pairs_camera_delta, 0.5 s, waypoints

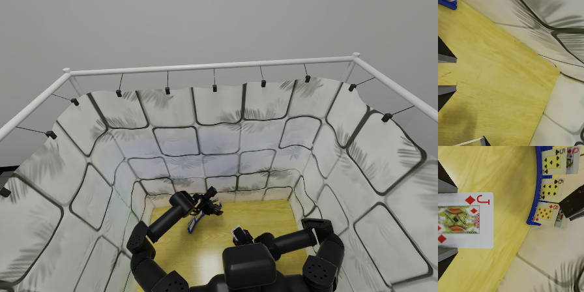R 124 532 1120, -23 0 97, 82 -54 19, 62. L 4 402 1170, 72 43 55, 35 46 -82, 27. Camera 1297, -3 -70 -72

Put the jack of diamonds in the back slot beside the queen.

R: position x=+15 y=-14 z=-9 rotation rx=+7.2 ry=-3.0 rz=+0.3 grip=-4 | L: position x=+43 y=+35 z=-53 rotation rx=-11.7 ry=+5.8 rz=-5.9 grip=+1
